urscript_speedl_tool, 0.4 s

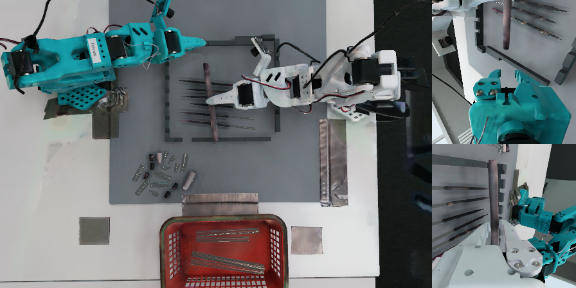R -21 804 85, -91 42 -7, -41 -91 -8, 9. L -47 805 180, 71 68 19, -67 73 -11, 19. Camera 865, -2 100 1, 100 2 0

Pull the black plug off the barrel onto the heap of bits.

speedl(in_tool([0.000, 0.000, 0.000, 0.00, 0.00, 0.00]), a=5) # right
rq_move(255) # right
speedl(in_tool([0.000, 0.001, 0.001, 0.02, 0.01, 0.00]), a=5) # left
rq_move(211) # left
